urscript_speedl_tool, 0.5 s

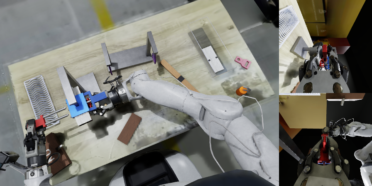R -212 768 142, -91 0 -41, 41 3 -91, 13. L -360 704 89, -23 -2 97, 0 -100 -2, 13. Camera 908, 0 96 26, 100 0 0

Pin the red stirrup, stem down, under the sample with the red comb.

speedl(in_tool([-0.008, -0.002, 0.004, 0.00, -0.03, 0.00]), a=5) # right
rq_move(255) # right
speedl(in_tool([-0.002, 0.000, 0.000, 0.00, 0.00, 0.00]), a=5) # left
rq_move(255) # left
